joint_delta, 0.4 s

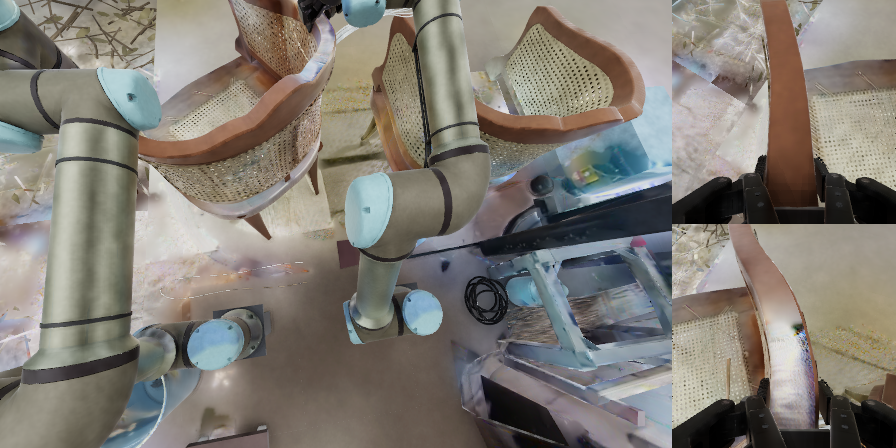R joints 91 -61 49 -98 -79 160, 771 -77 771, 35 19 -92, 40 -92 -4, 46. L joints 87 -93 87 -98 -78 148, 533 430 763, 25 20 -95, 52 -85 -4, 45. Camera 79 7 1313, 25 -10 -96, -14 -99 7

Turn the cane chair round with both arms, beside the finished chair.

R495492511494488526460 L509535468488488541459
